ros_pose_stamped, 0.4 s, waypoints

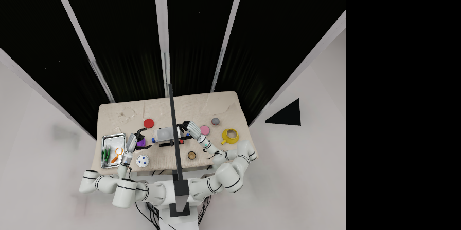R 334 -31 305, -9 99 -9, 48 13 87, 73, tips -21 77 135, -33 136 151, -43 76 115, -55 77 96, -72 81 90. L 319 150 292, 10 -99 8, 69 13 72, 99, tips 15 64 143, 27 148 153, 28 82 89, 43 83 79, 60 85 70. Camera -151 24 1340, 51 -3 -86, -9 -100 -2
right_pose: {position: {x: 0.3338, y: -0.0311, z: 0.3050}, orientation: {x: -0.154, y: -0.723, z: -0.643, w: 0.199}}
right_gripper: {position: 0.0729}
right_thumb: {thumb_x: -0.0206, thumb_y: 0.0766, thumb_z: 0.1351}
right_index: {index_x: -0.0333, index_y: 0.1362, index_z: 0.1511}
right_middle: {middle_x: -0.0426, middle_y: 0.0756, middle_z: 0.1147}
right_ring: {ring_x: -0.0545, ring_y: 0.0768, ring_z: 0.0960}
right_little: {little_x: -0.0723, little_y: 0.0809, little_z: 0.0896}
left_pose: {position: {x: 0.3192, y: 0.1499, z: 0.2918}, orientation: {x: 0.614, y: 0.286, z: -0.240, w: 0.696}}
left_gripper: {position: 0.0988}
left_thumb: {thumb_x: 0.0155, thumb_y: 0.0643, thumb_z: 0.1425}
left_index: {index_x: 0.0273, index_y: 0.1480, index_z: 0.1529}
left_middle: {middle_x: 0.0278, middle_y: 0.0818, middle_z: 0.0887}
left_ring: {ring_x: 0.0435, ring_y: 0.0830, ring_z: 0.0787}
left_little: {little_x: 0.0596, little_y: 0.0853, little_z: 0.0699}

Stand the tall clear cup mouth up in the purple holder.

right_pose: {position: {x: 0.3338, y: -0.0311, z: 0.3053}, orientation: {x: -0.155, y: -0.723, z: -0.643, w: 0.199}}
right_gripper: {position: 0.0548}
right_thumb: {thumb_x: -0.0206, thumb_y: 0.0764, thumb_z: 0.1353}
right_index: {index_x: -0.0333, index_y: 0.1358, index_z: 0.1511}
left_pose: {position: {x: 0.3234, y: 0.0939, z: 0.2977}, orientation: {x: 0.616, y: 0.286, z: -0.245, w: 0.692}}
left_gripper: {position: 0.0965}
left_thumb: {thumb_x: 0.0155, thumb_y: 0.0642, thumb_z: 0.1426}
